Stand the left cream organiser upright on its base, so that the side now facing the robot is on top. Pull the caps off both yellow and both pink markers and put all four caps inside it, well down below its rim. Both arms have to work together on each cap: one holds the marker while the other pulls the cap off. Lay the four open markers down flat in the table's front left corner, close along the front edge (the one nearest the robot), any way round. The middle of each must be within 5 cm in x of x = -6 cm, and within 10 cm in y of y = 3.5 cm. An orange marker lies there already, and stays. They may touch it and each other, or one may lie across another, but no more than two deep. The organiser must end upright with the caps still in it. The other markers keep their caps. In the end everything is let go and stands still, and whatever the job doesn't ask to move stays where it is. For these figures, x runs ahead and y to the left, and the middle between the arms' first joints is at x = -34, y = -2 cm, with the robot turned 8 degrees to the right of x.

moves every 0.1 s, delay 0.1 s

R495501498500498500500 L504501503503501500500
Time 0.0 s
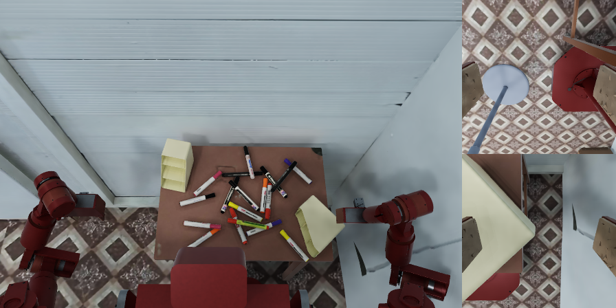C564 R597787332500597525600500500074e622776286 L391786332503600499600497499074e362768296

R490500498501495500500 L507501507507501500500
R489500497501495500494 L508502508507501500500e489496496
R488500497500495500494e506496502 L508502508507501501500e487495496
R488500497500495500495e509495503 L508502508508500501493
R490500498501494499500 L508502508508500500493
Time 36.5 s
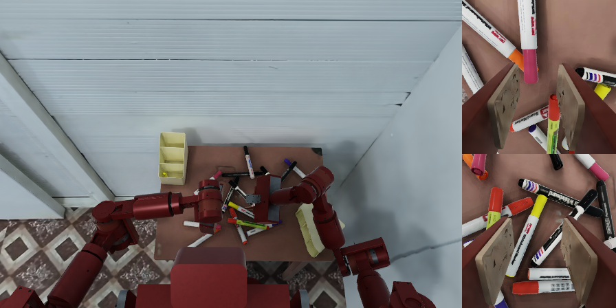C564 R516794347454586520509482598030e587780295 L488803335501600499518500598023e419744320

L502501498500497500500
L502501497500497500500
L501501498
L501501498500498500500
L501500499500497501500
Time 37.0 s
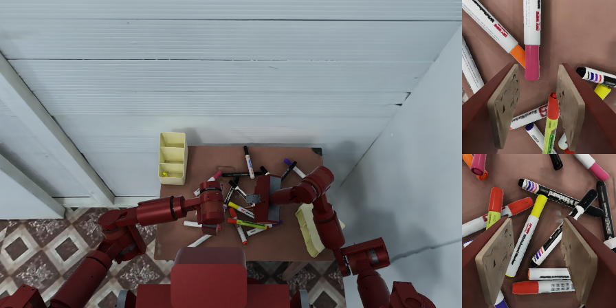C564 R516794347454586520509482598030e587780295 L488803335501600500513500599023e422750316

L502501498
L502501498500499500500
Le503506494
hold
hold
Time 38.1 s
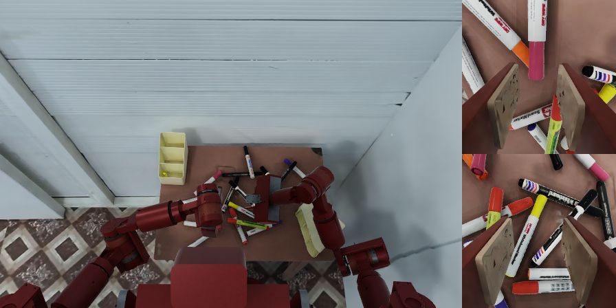C564 R516794347454586520509482598030e587780295 L489806333507600499515500599023e421756311

L499513499499502497500e497515489
L500513499e501514488
L501513499
L501512499
L501510500
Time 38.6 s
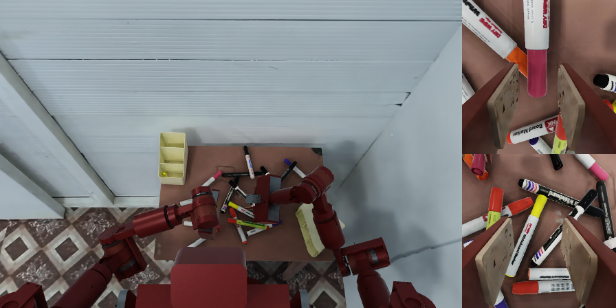C564 R516794347454586520509482598030e587780295 L489813333509600498516501599024e419762308

L501509500
L500507500
L500505500e502506494
L500502500500500500476e503505494
L501501499500500500476
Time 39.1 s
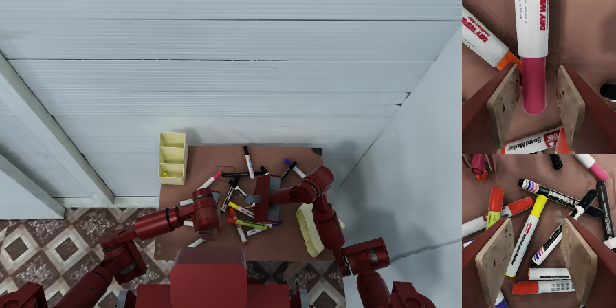C564 R516794347454586520509482598030e587780295 L489816333510600498516500599015e419763306

L500500499500500500486
L500500500500500500486
L500501500500500500486
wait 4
L499496500
L499492500
L498479500
L497467501
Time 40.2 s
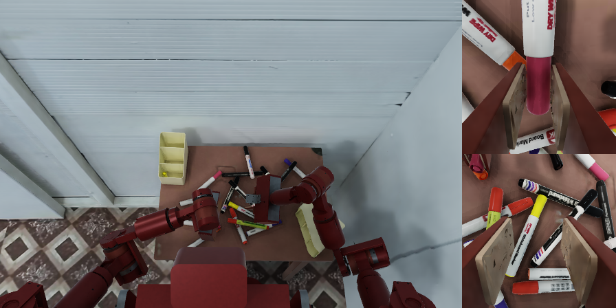C564 R516794347454586520509482598030e587780295 L488812333509600498516501599014e420763307

L498471501
L499480501
L500490501
L500497501e503502498
Le502503497
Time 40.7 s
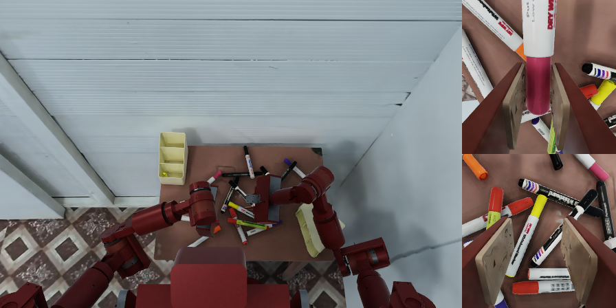C564 R516794347454586520509482598030e587780295 L488803334510600498516500599014e421760309

hold
hold
hold
L499500501500508501490
L497501502501516502490
L496501503501518502490
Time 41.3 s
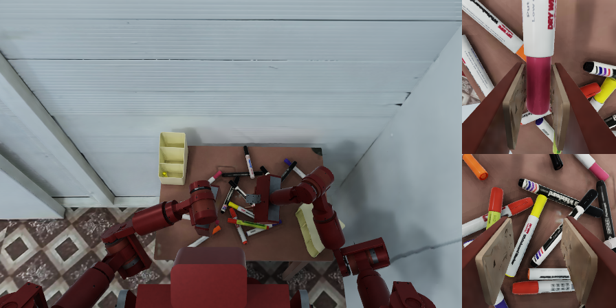C564 R516794347454586520509482598030e587780295 L487803333508600497529500596014e421759310

L497500503501518502490
L497500504501517502490
L496501504501518502490e492484514
L496501504501518502490e491483515
L495500505502518502490
